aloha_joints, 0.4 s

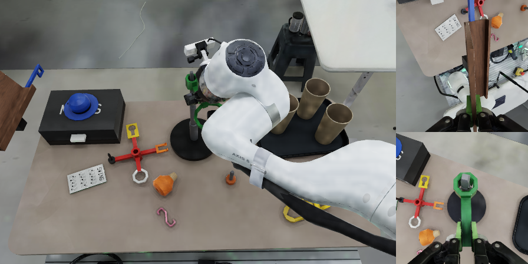R joints 8 -6 29 -110 -7 134 19, 524 -22 335, 46 20 -87, 40 -91 0, 16. L joints 30 13 -8 -54 -19 43 21, 435 502 471, -30 -39 -87, -9 -90 44, 6. Camera -1 -8 982, 54 0 -84, -2 -100 -1
[0.524, 0.223, -0.147, -0.951, -0.327, 0.752, 0.365, 0.07, 0.140, -0.101, 0.514, -1.917, -0.121, 2.330, 0.336, 0.18]

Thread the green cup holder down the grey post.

[0.524, 0.223, -0.147, -0.951, -0.327, 0.752, 0.365, 0.00, 0.143, -0.074, 0.513, -2.046, -0.166, 2.485, 0.381, 0.00]
